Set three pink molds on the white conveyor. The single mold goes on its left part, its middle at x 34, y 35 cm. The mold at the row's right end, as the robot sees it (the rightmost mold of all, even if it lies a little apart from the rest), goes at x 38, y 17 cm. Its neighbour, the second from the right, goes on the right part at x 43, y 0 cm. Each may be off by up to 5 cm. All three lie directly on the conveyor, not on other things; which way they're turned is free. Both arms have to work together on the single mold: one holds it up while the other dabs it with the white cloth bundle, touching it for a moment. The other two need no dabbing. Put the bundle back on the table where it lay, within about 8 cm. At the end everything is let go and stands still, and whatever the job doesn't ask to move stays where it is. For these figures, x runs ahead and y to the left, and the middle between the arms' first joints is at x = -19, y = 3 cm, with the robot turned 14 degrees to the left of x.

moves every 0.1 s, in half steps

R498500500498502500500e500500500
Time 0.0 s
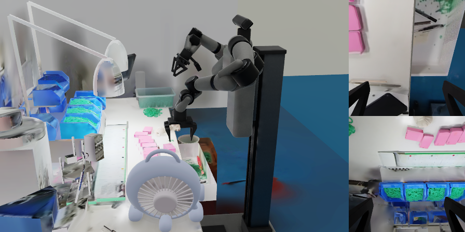C520 R497625762446584495511501401089e580617810 L507672652502600498599498513090e563583604

R492502499496504498500e496500502
R486504500489508495500e492502501
R476504501481514492500e488504503
R468502503475520491500e486504502
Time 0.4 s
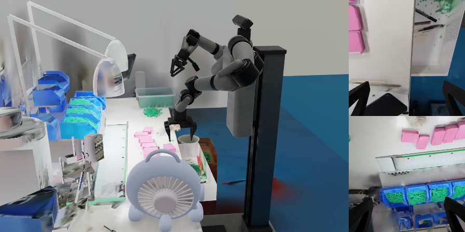C520 R494626762450586489503489401089e578617810 L507672652502600498599498513090e563583604

R461504504471524489500e484504502
R455506505467528486500e479506504
R447510506464530484500e477508504
R443512506462532482500e475508503
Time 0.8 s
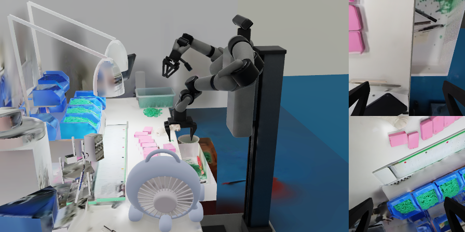C520 R485630762458588476480465408089e575619811 L507672652502600498599498513090e563583604

R441518510462536480500e476510501
R439524509462538478500e476510501
R439530509462540476500e474510499
R438538511463542474500e474510499
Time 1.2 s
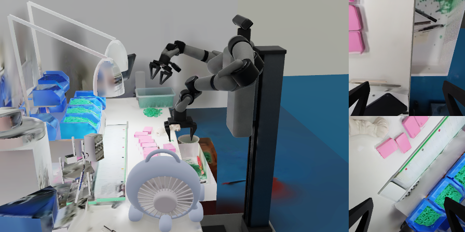C520 R473637764466586462447449432089e569622811 L507672652502600498599498513090e563583604

R441546510465542474500e472510499
R445556508469540470500e470508497
R451562503473540469500e468508497
R458566501477540469500e470506497
